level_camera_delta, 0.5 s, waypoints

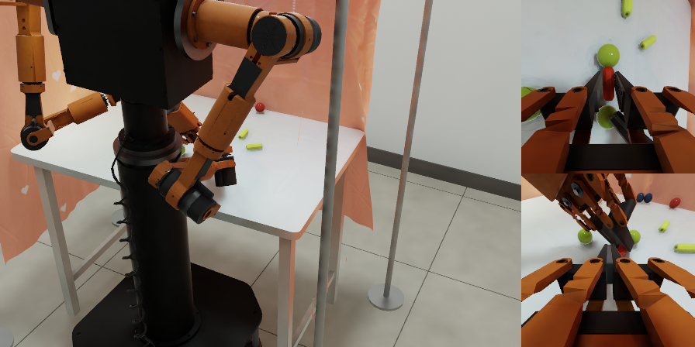R -173 1006 1647, -24 51 82, 96 0 28, 0. L -160 1027 1699, 53 82 21, 83 -45 -33, 17. Camera 1056, 0 55 84, 100 0 0

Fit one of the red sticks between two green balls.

R501502499499500499500 L497501496500500500495
